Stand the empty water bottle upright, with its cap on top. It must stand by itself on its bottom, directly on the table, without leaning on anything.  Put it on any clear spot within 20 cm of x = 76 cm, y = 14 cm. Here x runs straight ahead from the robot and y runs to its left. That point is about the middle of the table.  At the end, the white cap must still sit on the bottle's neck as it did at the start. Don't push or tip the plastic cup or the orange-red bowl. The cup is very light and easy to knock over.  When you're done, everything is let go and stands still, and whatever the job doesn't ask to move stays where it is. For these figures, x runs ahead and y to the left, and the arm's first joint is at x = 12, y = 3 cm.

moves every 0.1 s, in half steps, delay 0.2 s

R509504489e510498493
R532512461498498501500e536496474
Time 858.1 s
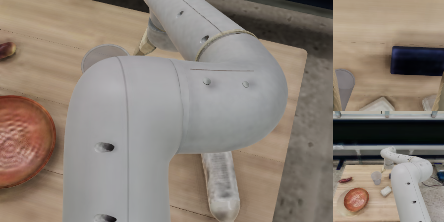C562 R498720395500600500597500476148e498609310

R561522422497496503500e572492444
R583524386497494505500e600486412
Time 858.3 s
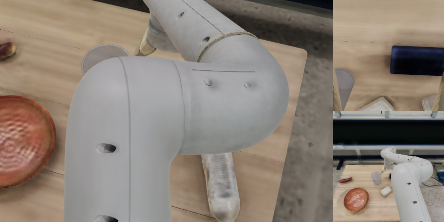C562 R502722390499600499597500478148e503609306

R588520361500492506500e616482382
R580508349504488507500e619478358
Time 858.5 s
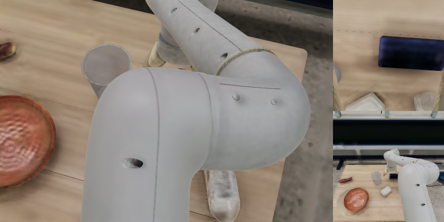C562 R507725382499600498598501480148e510608300

R565492347510484505500e610476337
R551476356514480504500e595474328
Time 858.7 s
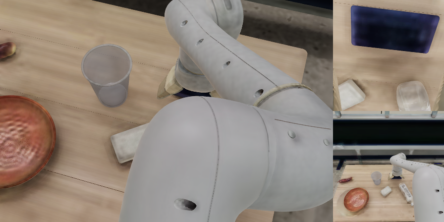C562 R515726367497600499599503486148e521606287

R537464371517480501500e574474328
R526456391520482496500e552476339
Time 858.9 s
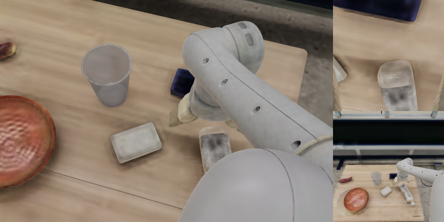C562 R519725353495600504600505495148e530604271

R514454412519482494500e533478359
R509460434515486493500e518482392
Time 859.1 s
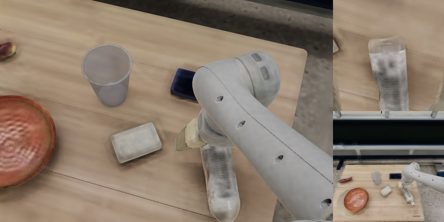C562 R521721342497599510600503502148e536601256

R506474460509492495500e508488432
R503488484e503496470
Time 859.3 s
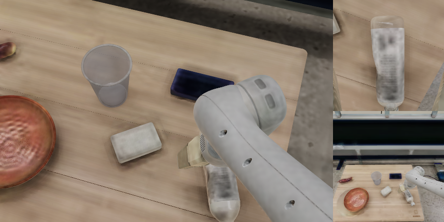C562 R522717335498599515600500508148e538600245

R503496495
hold
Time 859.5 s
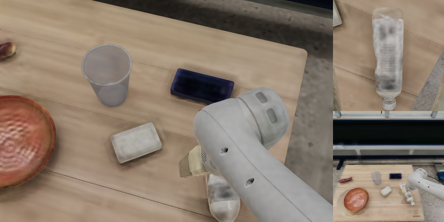C562 R523715333499599517600499509148e539599241

hold
hold
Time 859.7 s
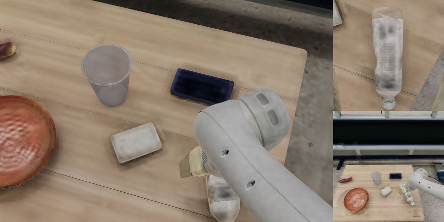C562 R523715333499599517600500509148e539599240

hold
R499526503500500500465
R495552506500502500465
R494574506499502503479
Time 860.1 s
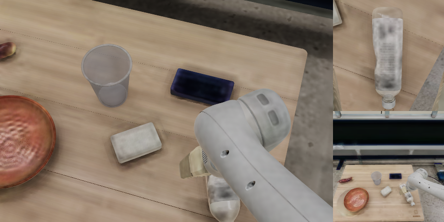C562 R523716334499598518600499509134e539600241

R493578511
R497564509
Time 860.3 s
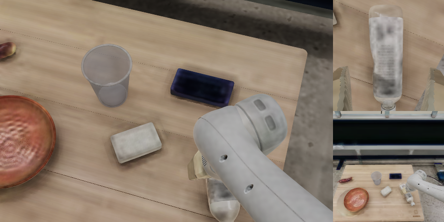C562 R523723334499598518600499508113e540604243

R497548509
R498526507
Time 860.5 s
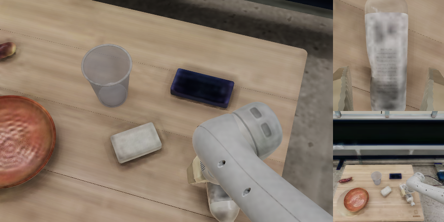C562 R522730335499599517600500509113e542607246

R497510503
hold
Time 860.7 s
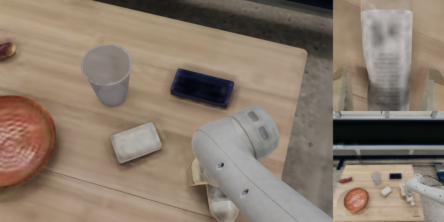C562 R522733335498599517600500509113e542609248

hold
hold
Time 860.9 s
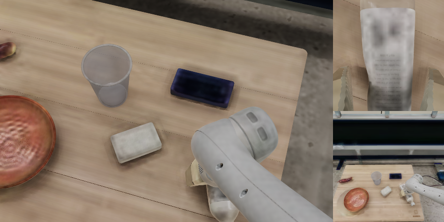C562 R522733336498599517600500508113e542609248

R501500502500500500460
R501500502500500500460
R501500502500500500460
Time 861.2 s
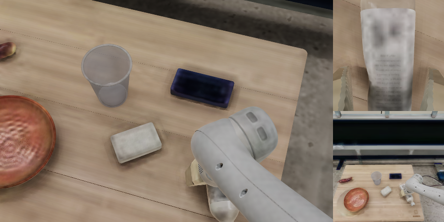C562 R522733336498599517600500508098e542609248

R500500500500500500478
R496466499491500499487
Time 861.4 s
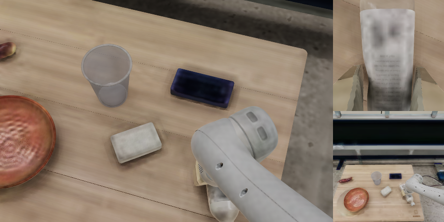C562 R522733336498599517600500508071e542609248

R489432499483502499487
R469406510474514512488
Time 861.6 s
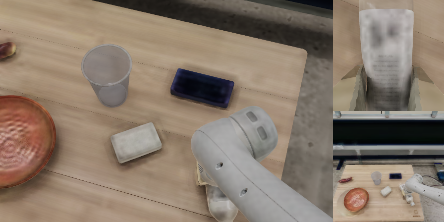C562 R522732334498599513600500508069e541608249

R451402511469528527490
R440418517470534532490
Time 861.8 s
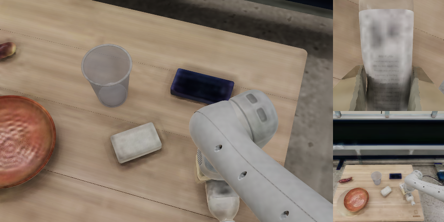C562 R519723334495600504600505503069e539605251

R438438515470538532490
R430454512468538533490
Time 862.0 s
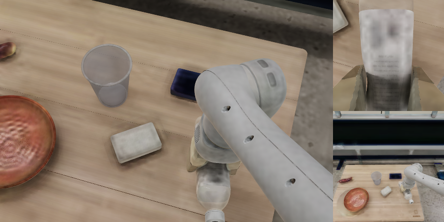C562 R513713335483598494598516488069e538605255

R427462508467538536490
R423470508467540536490
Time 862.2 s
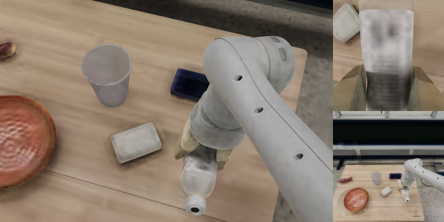C562 R506708336470594486593525472069e537607259

R419476509467540534490e493520538
R414480508467538534490e493520538
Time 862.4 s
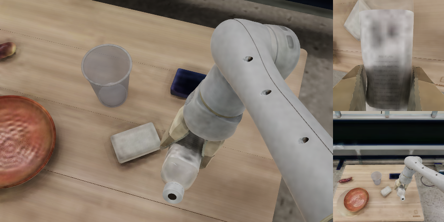C562 R499704337455587481583532454069e537610263

R419486509465536530490
R420494506464536532490
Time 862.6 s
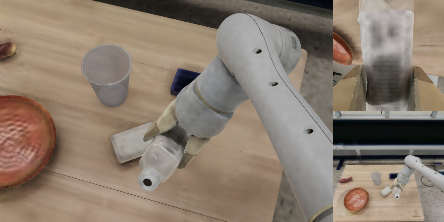C562 R489701338442578478571535439069e537612266

R418498507465536534490
R420502506465536536490
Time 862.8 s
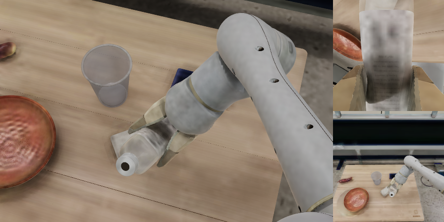C562 R481700339430568477557533425069e537616268

R426504504463536537490
R431510501463536535490e517558495
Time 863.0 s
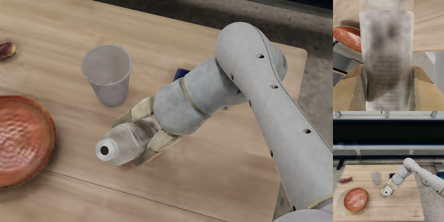C562 R473699341419556480542530414069e538622269

R435514500463536535490e519560488
R443520499465534534490
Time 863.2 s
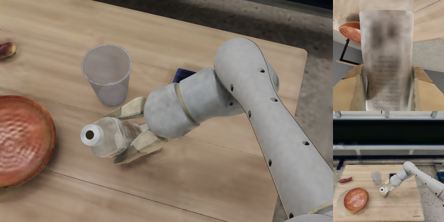C562 R465700342411542485526522406069e540628269

R448524500467532534490
R455528497476524524490
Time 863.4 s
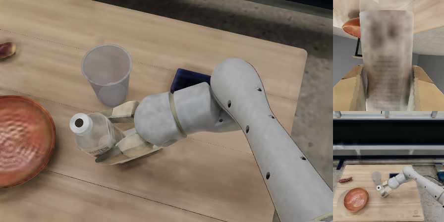C562 R459702342405530492512512401069e542635268

R463530495484514516490
R480514496492506507490
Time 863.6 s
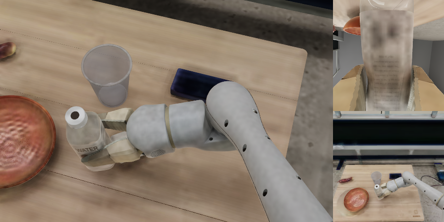C562 R454705343402521499502503400069e544641266

R492504496
hold
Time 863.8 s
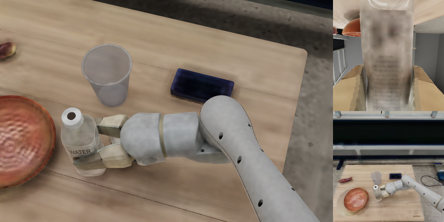C562 R452707342402518501499500400069e544644266

R500496500
R500496500
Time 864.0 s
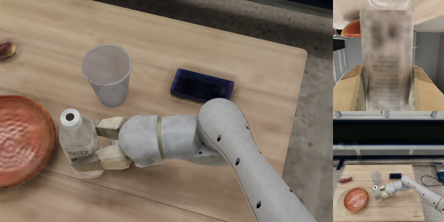C562 R452707343402518501499500400069e544644266

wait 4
R499510498
R499520498
R500524500
R503524501
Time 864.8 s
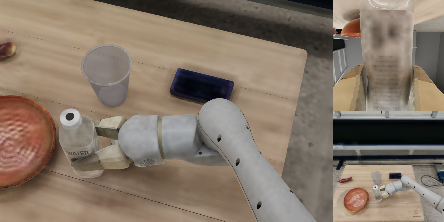C562 R451708342401517501499500400069e544645266

R501514502
R498508501
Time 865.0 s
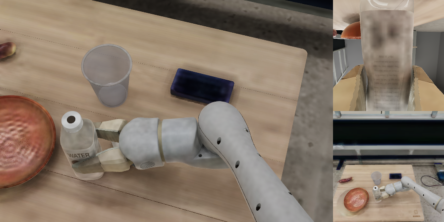C562 R452710342401517501499500400069e544646266

R498506501
R500506500
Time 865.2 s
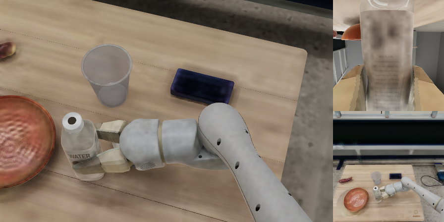C562 R452710342401517501499499400069e544646266

R500504500
R500504500
hold
R500502500500500500540
R500500500500500500540
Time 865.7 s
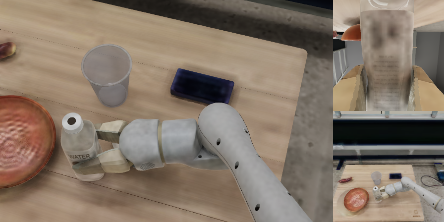C562 R452711342402517501499500400069e544646266

R500500500500500500533
R500500500500500500513
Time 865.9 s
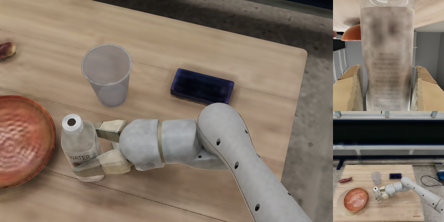C562 R452711342402517501499499400099e544647266

R513498500
R525496500
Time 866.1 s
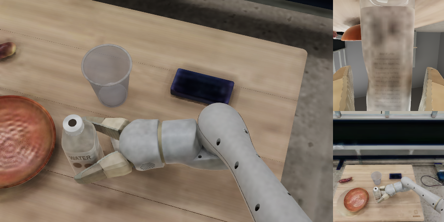C562 R452711342402517501499499400112e544647266

R549486501
R565478500
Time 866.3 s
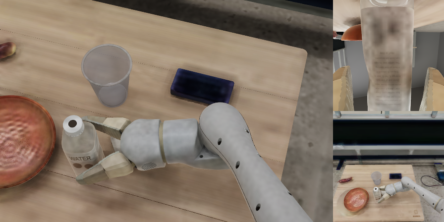C562 R454711342402517500500499400112e544646266

R574464502
R571456501
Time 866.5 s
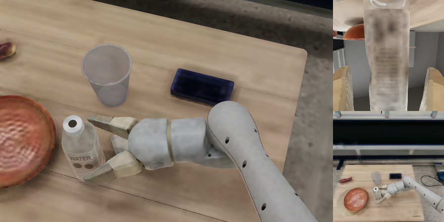C562 R460709342402517500500500400112e545645264

R559448502
R549446501
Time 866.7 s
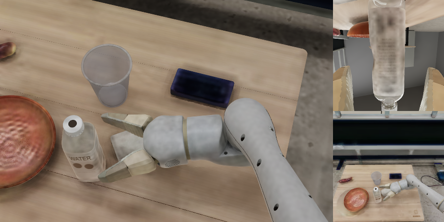C562 R466704342401517500500499400112e546643262

R528466502
R513488502
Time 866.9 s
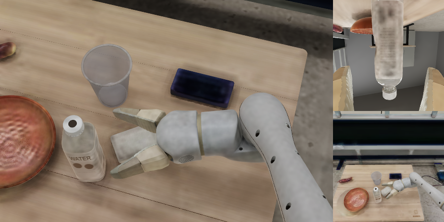C562 R471699342401517500500499400112e546640261

hold
hold
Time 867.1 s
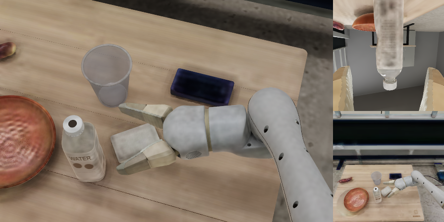C562 R472698342402518501499500400112e546639260

hold
hold
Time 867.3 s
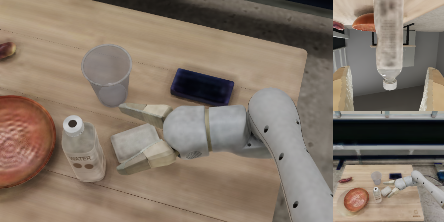C562 R472698342402518501499500400112e546639260

hold
hold
